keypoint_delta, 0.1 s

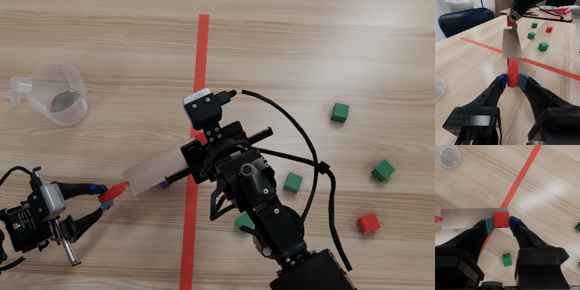R -19 800 277, -27 81 52, 89 0 45, 24. L -177 843 200, 85 28 44, 45 2 -89, 19. Camera 908, 0 95 32, 100 0 0

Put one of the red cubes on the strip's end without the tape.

R500500500522500511478500489 L502500499490499517508500482
